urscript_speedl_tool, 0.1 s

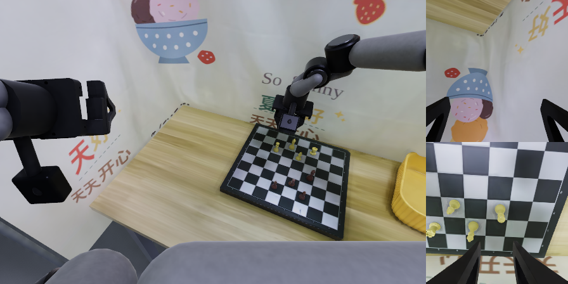R 218 423 472, 0 100 0, -93 0 38, 32. L -202 199 261, 0 62 78, -100 4 -4, 89. Base. Camera 542, 0 71 70, 100 0 0

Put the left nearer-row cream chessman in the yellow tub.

speedl(in_tool([0.001, -0.016, 0.056, 0.10, 0.04, -0.01]), a=5) # right
rq_move(165) # right
speedl(in_tool([0.000, 0.000, 0.000, 0.00, 0.00, 0.00]), a=5) # left
rq_move(3) # left
set_base([0.000, 0.000, 0.00])
